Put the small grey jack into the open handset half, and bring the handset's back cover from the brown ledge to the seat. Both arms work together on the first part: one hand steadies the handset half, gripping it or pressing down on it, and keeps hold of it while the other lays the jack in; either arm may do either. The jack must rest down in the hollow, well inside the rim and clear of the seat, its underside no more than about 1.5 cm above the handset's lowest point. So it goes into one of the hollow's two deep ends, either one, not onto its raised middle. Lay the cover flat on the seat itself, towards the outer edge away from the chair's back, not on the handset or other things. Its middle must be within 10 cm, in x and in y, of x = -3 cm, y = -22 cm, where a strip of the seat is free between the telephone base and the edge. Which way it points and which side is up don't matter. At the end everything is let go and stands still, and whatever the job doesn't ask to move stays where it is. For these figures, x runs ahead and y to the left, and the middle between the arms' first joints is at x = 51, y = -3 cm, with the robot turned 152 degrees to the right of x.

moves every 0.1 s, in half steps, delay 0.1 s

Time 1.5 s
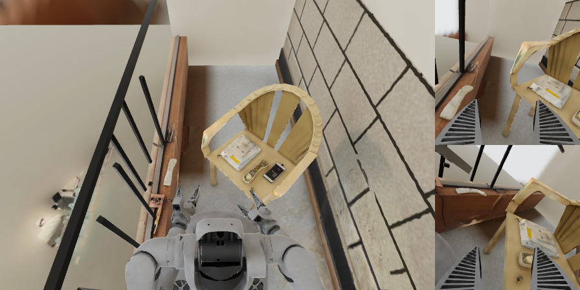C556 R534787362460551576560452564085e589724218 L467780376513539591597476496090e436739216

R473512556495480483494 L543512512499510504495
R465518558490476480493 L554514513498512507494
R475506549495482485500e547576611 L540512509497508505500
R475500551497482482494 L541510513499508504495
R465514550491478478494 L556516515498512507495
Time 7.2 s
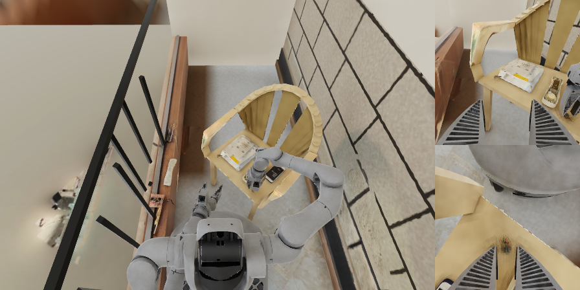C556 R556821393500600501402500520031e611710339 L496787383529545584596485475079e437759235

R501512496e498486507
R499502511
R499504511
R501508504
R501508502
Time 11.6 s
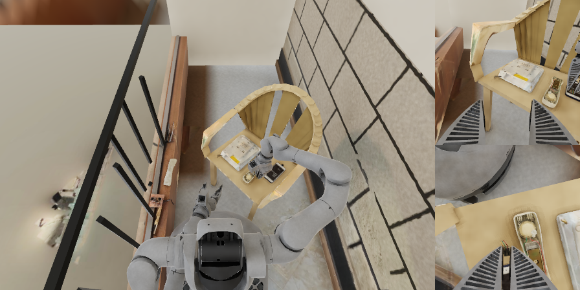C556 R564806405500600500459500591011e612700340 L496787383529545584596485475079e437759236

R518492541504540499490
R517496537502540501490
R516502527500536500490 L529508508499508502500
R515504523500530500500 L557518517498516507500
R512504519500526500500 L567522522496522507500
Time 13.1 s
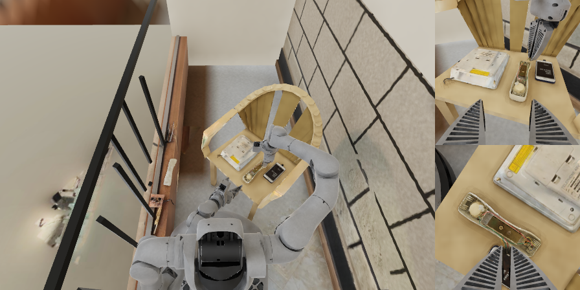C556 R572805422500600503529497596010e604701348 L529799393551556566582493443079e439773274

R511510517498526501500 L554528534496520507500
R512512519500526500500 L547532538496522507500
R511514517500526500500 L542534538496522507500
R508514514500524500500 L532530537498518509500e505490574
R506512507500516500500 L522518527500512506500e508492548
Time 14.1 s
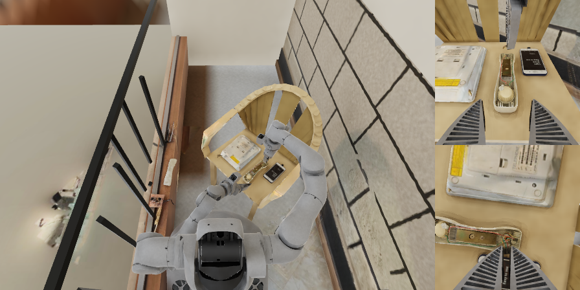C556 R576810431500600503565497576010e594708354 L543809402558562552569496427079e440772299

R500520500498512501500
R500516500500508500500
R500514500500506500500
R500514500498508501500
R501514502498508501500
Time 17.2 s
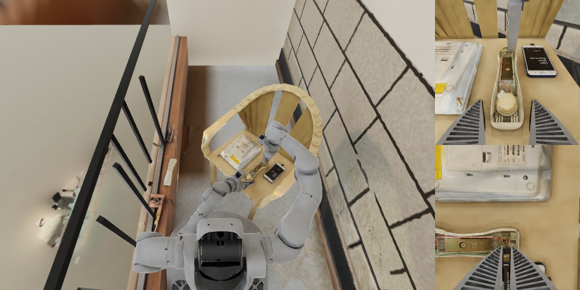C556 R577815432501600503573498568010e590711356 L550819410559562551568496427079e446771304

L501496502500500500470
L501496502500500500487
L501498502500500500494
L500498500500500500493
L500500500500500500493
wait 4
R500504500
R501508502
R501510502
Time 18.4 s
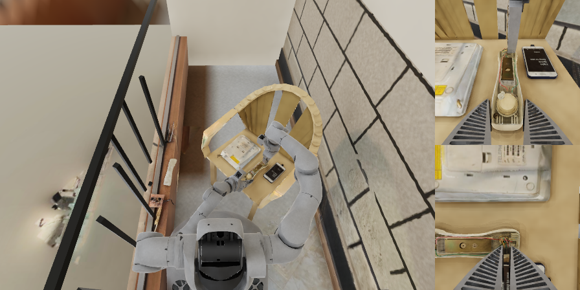C556 R577815432501600503573497568010e590711356 L550818410559562552568496427056e446771304

R499514498
R501516496
R501516496
R501516498
R501516498
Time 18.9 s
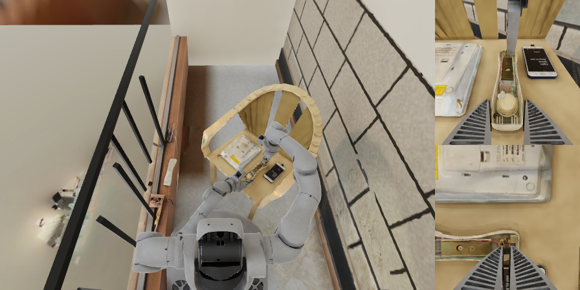C556 R577817432501600503573498568009e589712356 L550818410559562552568496427056e446771304

R499512498
R499512498
R499514498
R501514498
R499514498e496498501
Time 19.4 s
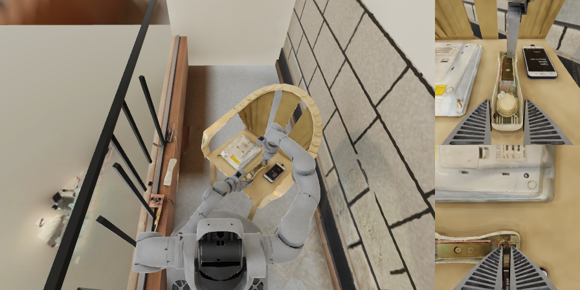C556 R577819432501600503573498568009e588713356 L550818410559562552568496427056e446771304

R499512498e497496503
R499504504
R501504504
R501506502
R499508498
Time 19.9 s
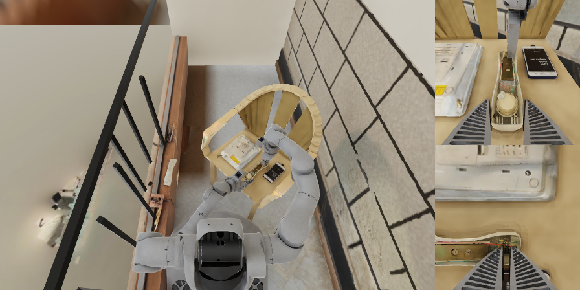C556 R577821433501600503573497568009e588713356 L550818410559562552568496427056e446771304

R501512496
R501512496
R499512496
R499512496
R500500500
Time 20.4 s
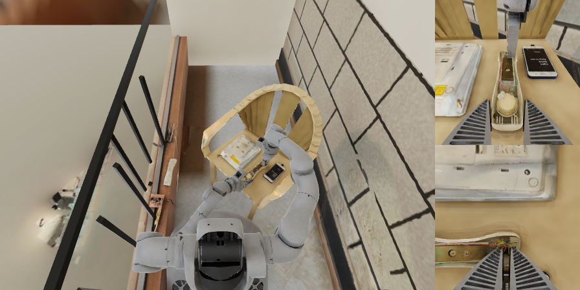C556 R577822433501600503573497568009e587714356 L550818410559562552568496427056e446771304

R500500500
hold
hold
hold
R499500498500500500514
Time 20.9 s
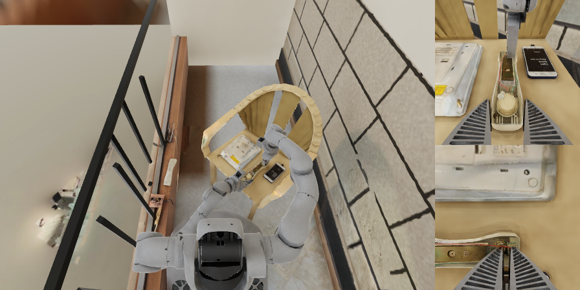C556 R577822433501600503573498568010e587714356 L550818410559562552568496427056e446771304

R499500496500500500509
R499500498500500500506
hold
R502488499
R502476499
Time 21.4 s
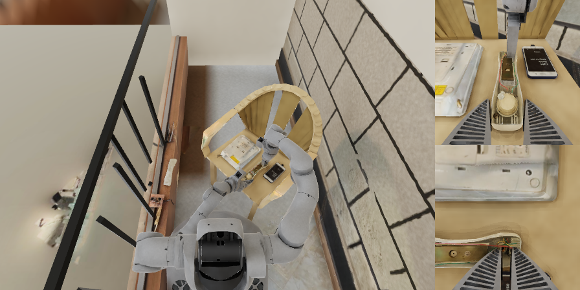C556 R577822432500600503573498569015e588712356 L550818410559562552568496427056e446771304

R502456499 L500500500500500500516
R502444499 L500500500500500500516
R502430501 L491490492502498499512
R502424501 L481480485504496501500
R503424503 L462468471505492503500
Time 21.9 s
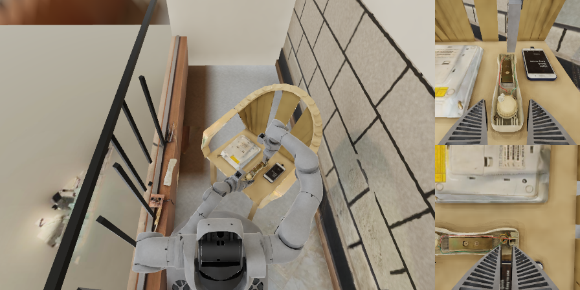C556 R576808432500600503573498569016e591706356 L549815410559561553569497427071e445771302

R503428503 L450460465506490505500
R505452503 L454466472505490503500
R505474503 L465480481502492501500
R504490501 L473488487
R504492501 L478490490501496502500
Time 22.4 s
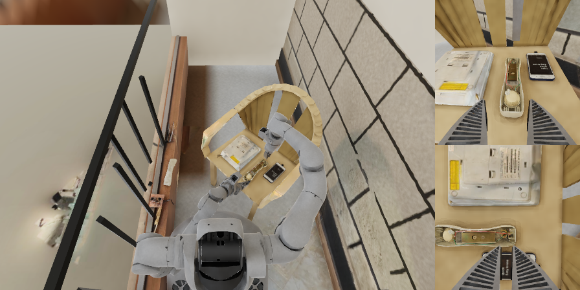C556 R576799432500600503573498569016e592700356 L541807404555559559573501432071e443773294

R504492499e501482502 L481492493
R504494501e501480502 L484496494501496502500
R501486510 L486496496
R500490508 L488498495
R501494502 L489496497501498502500
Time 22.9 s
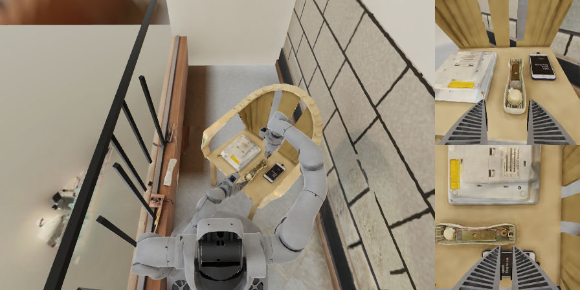C556 R577798432501600503573498568016e592697357 L538805403553559561574502433071e442773292

R500496500 L488498495e508502483
R501496502 L488498495e507502481
L496498495
hold
hold
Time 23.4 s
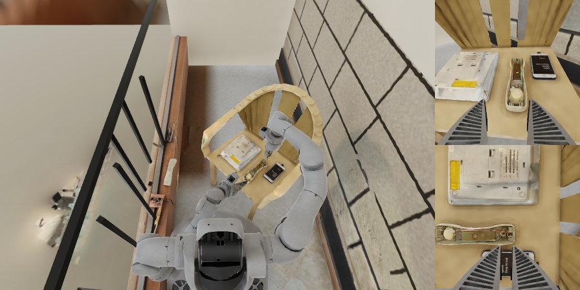C556 R577797432501600503573498568016e592697357 L537804402552559561575503434071e443774290

L496502499
L496502499
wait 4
L492502509502498501500e501500498
L466506533504494505500e502500506
L431508564503490512500e501498518
L395508591503484516500e503496532
L365508607501480516500e504494541
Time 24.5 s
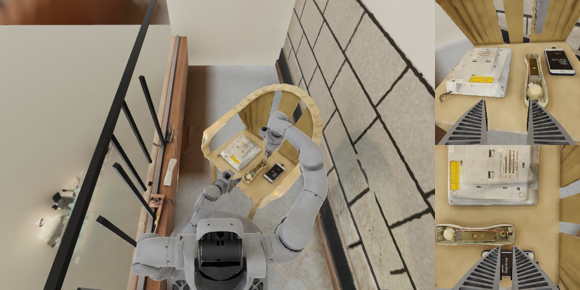C556 R577797432501600503573498568016e592697357 L522806413542562566579510440071e443773293

L337510612499476519500e505492544
L319510607497472520500e506490550
L308510592493470519500e505488553
L302510573488470516500e508486554
L308512550484468511500e510484555
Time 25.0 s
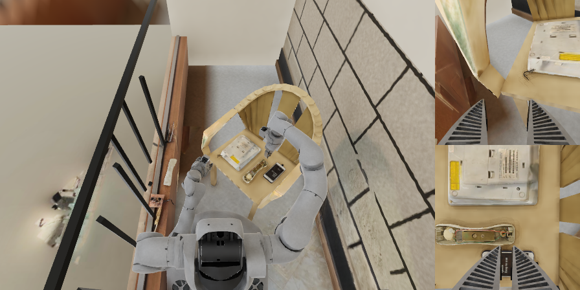C556 R577797432501600503573498568016e592697357 L468811438510572569590522463071e444771305

L327514528483468507500e509482554
L348518507480470504500e510482549
L370520490479474500500e510482547
L399522482480476495500e510482541
L424520476482480495500e510484535
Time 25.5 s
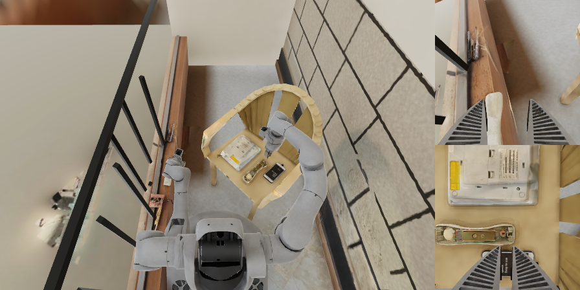C556 R577797432501600503573498568016e592697357 L433817438493583556596520482071e446767314

L448518478486484494500e508486529
L468512484490488495500e506490521
L485506490493494498500e504492513
Le502496508
hold
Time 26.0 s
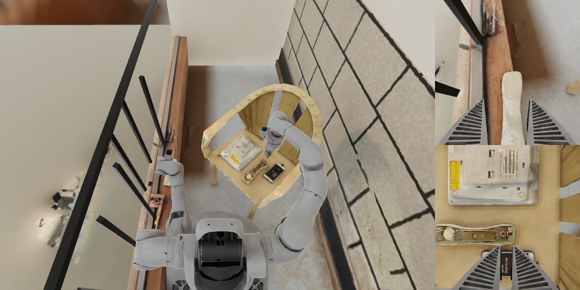C556 R577797432501600503573498568016e592697357 L424820433491587548598516490071e447765319

hold
hold
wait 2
L501514502494498500483
L502530501487498498483
L502532501485498498493
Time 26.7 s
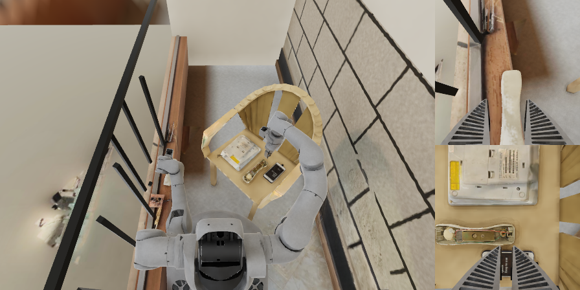C556 R577797432501600503573498568016e592697357 L425824433491590543598515489052e447764321

L499526502489498499500
L497518503494498500500
L497516503
L499516502
L501514502
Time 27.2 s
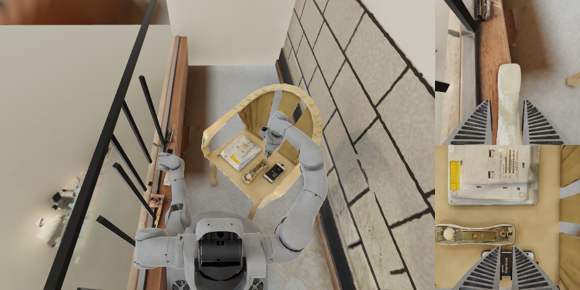C556 R577797432501600503573498568016e592697357 L424829434491592538599514490053e446761326

L502508501
L502508501
L502512501
L502512499
L502510499
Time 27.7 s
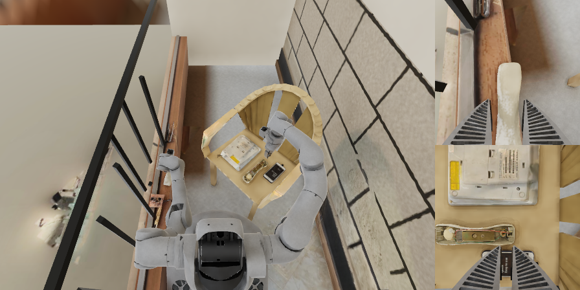C556 R577797432501600503573498568016e592697357 L424831434491592538599514490053e447762326

L502510499
L502508499
L502506499
L502504499500500500476
L502502499500500500476
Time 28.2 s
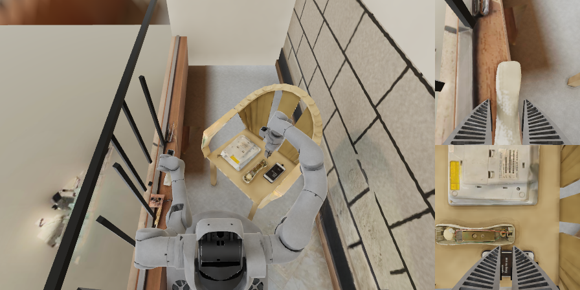C556 R577797432501600503573498568016e592697357 L424832434491592538599514490040e447762325

L502502501500500500490
L500502500500500500495
L500502500500500500495
L500502500500500500495
L502502499500500500505
L500502500
L500502500
hold
L510462499511510503500
L518424499524520505500
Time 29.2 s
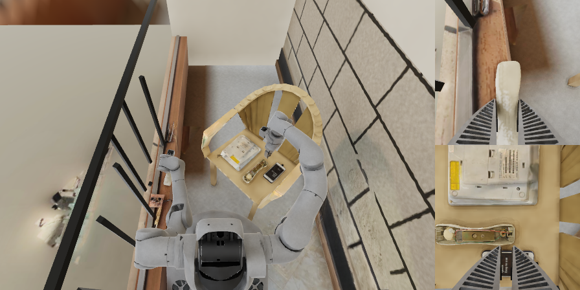C556 R577797432501600503573498568016e592697357 L426829434492591541598514488034e448763322

L532422488529524506500
L548436478526524505500
L565458475521524502500e488530418
L567474474516522499500e479524427
L548484473513518502500
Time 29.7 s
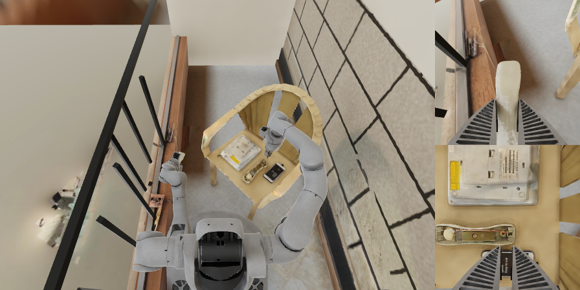C556 R577797432501600503573498568016e592697357 L440814431501579561594520472034e447771304

L553484476511518501500
L567486478510520499500e478510454
L571486479510522499500e469508459
L532494482504512501500
L536494489502512501500
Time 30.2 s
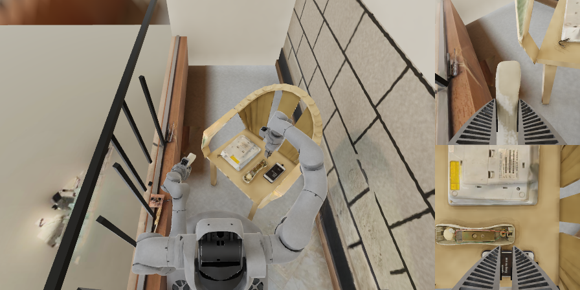C556 R577797432501600503573498568016e592697357 L454810426511574566588523459034e443773294

L561490495504518501500
L576488494504522499500e480500495
L544492495502512499500e475500501
L536494502502510501500
L557490508502516501500
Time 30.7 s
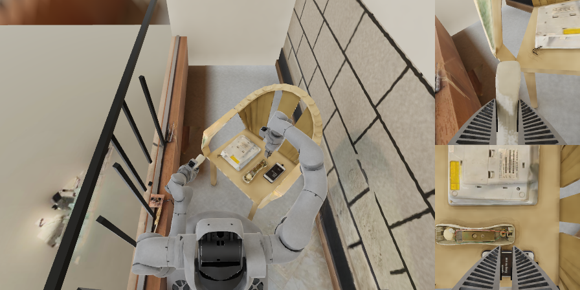C556 R577797432501600503573498568016e592697357 L470808425522572566582523447034e441773294

L574488510502520501500
L546490509502512499500
L547492511500512500500e486494529
L563494515499516502500e484490544
L566492518499518504500
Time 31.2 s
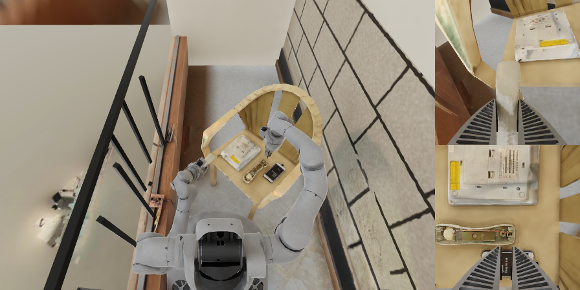C556 R577797432501600503573498568016e592697357 L484807426529572562574524437034e440772299

L539492513501510502500
L542492515499512502500
L561494517497516505500
L571488523500520506500
L543488519501512504500e489482547
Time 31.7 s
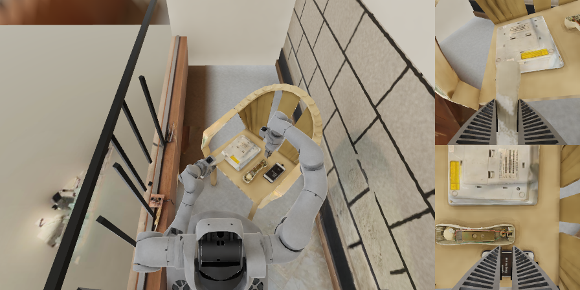C556 R577797432501600503573498568016e592697357 L499807429535575556564525428034e440769310

L545488518499514504500e485476556
L550492521496518509500
L566488525497522511500
L539486520500514506500
L542482517500518506500
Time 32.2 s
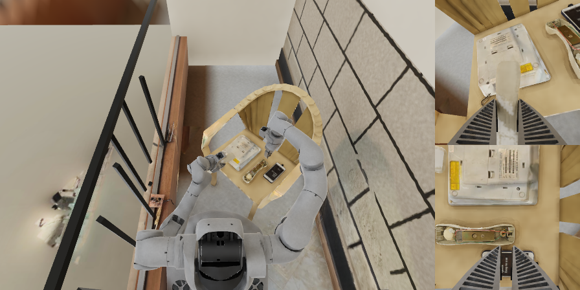C556 R577797432501600503573498568016e592697357 L512806433538578549552526419034e440762324

L560486512497526511500e495450574
L556482515499522511500e492446573
L538478522500522513500
L549480517498530513500
L553476511497538511500
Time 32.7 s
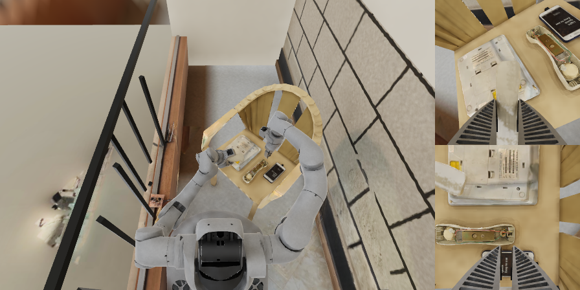C556 R577797432501600503573498568016e592697357 L527804433541584535526526407034e440749340

L548474509497538511500e499416573
L533478507497538511500e491414567
L506474521501536512500
L496482509500538508500
L493490498498540507500
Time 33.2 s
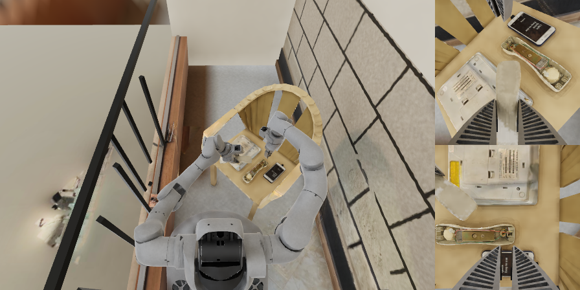C556 R577797432501600503573498568016e592697357 L535801432544588519494523403034e440734352

L481498493498540507500e479434533
L474500489499540504500e476434530
L453500497503538503500
L451506489502538501500
L455516480502538499500
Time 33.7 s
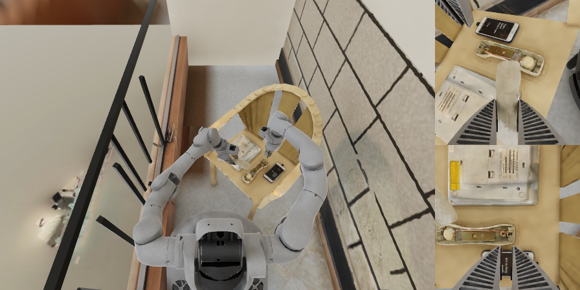C556 R577797432501600503573498568016e592697357 L528803426545589501460521411034e436722358

L460520485504534499500e484464511
L468516491504524499500e491464511
L474510505508516498500
L485514505508512498500
L492518500506512498500
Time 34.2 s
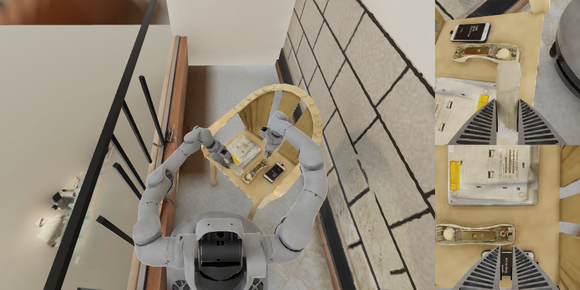C556 R577797432501600503573498568016e592697357 L522807423546588495443525422034e434717359

L493518498506510498500e502484506
L496514499504508499500e500480506
L490502509506504498500
L495504506504504499500
L496510499504506499500e503488503
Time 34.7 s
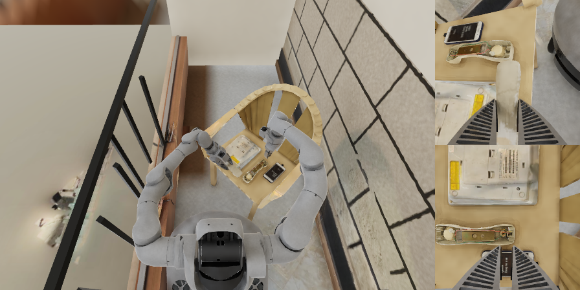C556 R577797432501600503573498568016e592697357 L520811423547588495439528426034e434715360

L496512499504506499500
L495500506
L497498503
Le505492503
hold
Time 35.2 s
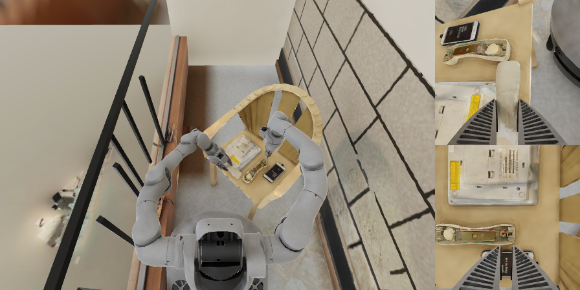C556 R577797432501600503573498568016e592697357 L520813422548588494437529428034e434714360

L500494506
L501496504
hold
hold
hold
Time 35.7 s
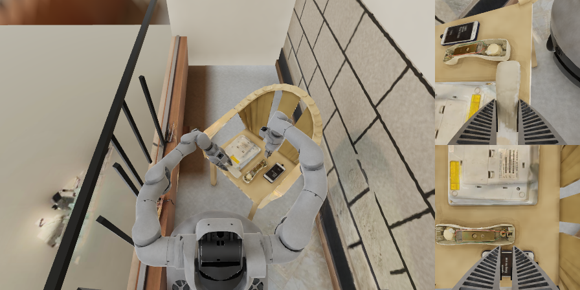C556 R577797432501600503573498568016e592697357 L520813422548588495437530428034e434713361

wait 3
L500504500
L500508500
L500510500
L499512498
L499514498e516492504
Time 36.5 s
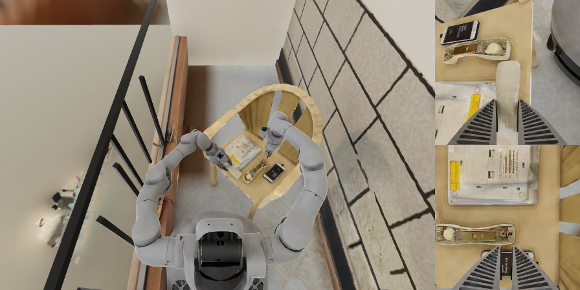C556 R577797432501600503573498568016e592697357 L520813423548588495437530428034e435713361

L498516499e516490504
L498504507
L501506504
L500510500
L499512498
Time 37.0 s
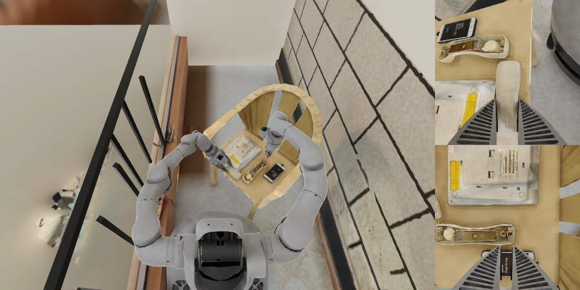C556 R577797432501600503573498568016e592697357 L520816423548588495437530428034e437712361

L499514498
L498514499e515496502
L497512497
L499504502
L501508502
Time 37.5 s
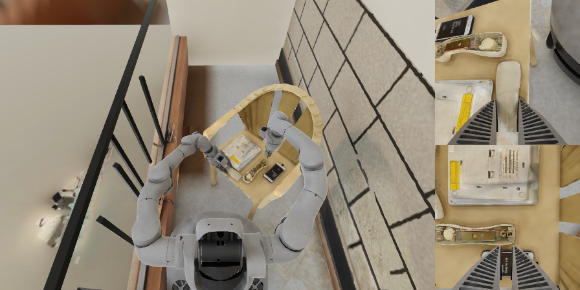C556 R577797432501600503573498568016e592697357 L520819423548588495437530428034e440712361

L500510500
L500500500
hold
hold
L496504501
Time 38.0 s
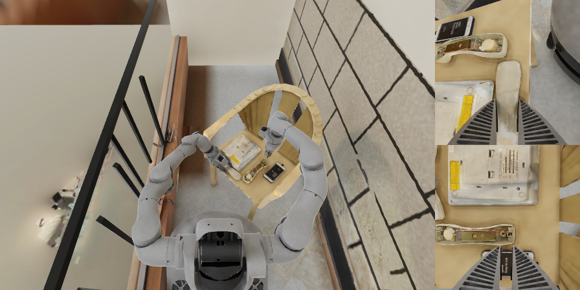C556 R577797432501600503573498568016e592697357 L520819422548588495437530429034e440712361

L496504501
L496502501
hold
L498502501500500500518
L498500501500500500518
